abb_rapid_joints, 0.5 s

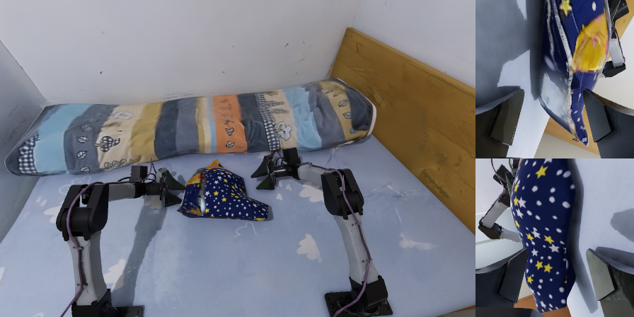R joints 13 145 105 -5 -64 48, 482 -121 44, 10 94 -31, -4 -31 -95, 87. L joints -2 130 78 -1 66 -43, 434 221 35, 21 -92 -33, 14 -31 94, 86. Camera -80 -4 812, 68 -4 -73, -5 -100 0
T_ROB_R: MoveAbsJ [12.6,145.1,104.5,-5.2,-64.2,48.1], vmax, fine, tool0;
T_ROB_R: g_MoveTo 87.0;
T_ROB_L: MoveAbsJ [-2.0,130.2,77.9,-0.9,65.9,-43.1], vmax, fine, tool0;
T_ROB_L: g_MoveTo 86.0;

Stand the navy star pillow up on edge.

T_ROB_R: MoveAbsJ [12.6,145.1,104.3,-5.1,-64.3,48.1], vmax, fine, tool0;
T_ROB_L: MoveAbsJ [-2.1,129.8,78.7,-0.9,66.1,-42.2], vmax, fine, tool0;
T_ROB_L: g_MoveTo 87.0;
